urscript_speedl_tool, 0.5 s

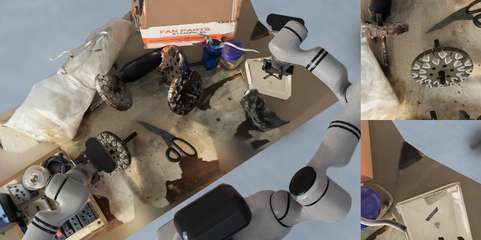R 291 1355 387, 11 99 2, 98 -10 -20, 24. L -256 1324 102, -2 97 24, 60 20 -77, 40. Camera 1477, 0 98 18, 100 0 0

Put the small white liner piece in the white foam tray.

halt
